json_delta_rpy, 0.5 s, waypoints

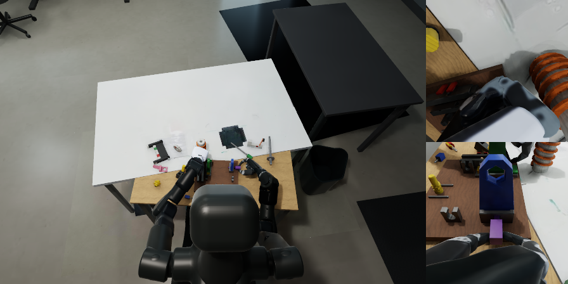R 508 -122 27, 3 84 -55, 100 -4 -1, 15, tips -22 108 163, -23 144 179, -27 98 112, -47 103 114, -64 103 107. L 552 84 19, -10 -13 -99, 93 -37 -4, 0, tips 47 118 155, 48 146 158, 42 111 103, 62 113 95, 77 117 89. Camera -90 27 1272, 52 -1 -85, -1 -100 0

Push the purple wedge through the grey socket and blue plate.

{"right": {"position": {"x": 0.2, "y": 4.2, "z": 0.0}, "rotation": {"roll": -0.2, "pitch": -0.1, "yaw": 0.0}, "grip": 0.00, "index": {"index_x": 0.0, "index_y": -0.3, "index_z": -0.1}, "middle": {"middle_x": 0.0, "middle_y": 0.0, "middle_z": -0.1}}, "left": {"position": {"x": -10.6, "y": 6.5, "z": -22.2}, "rotation": {"roll": 0.8, "pitch": 3.2, "yaw": 0.7}, "thumb": {"thumb_x": 0.0, "thumb_y": -0.1, "thumb_z": 0.0}, "index": {"index_x": 0.0, "index_y": -0.2, "index_z": -0.1}}}
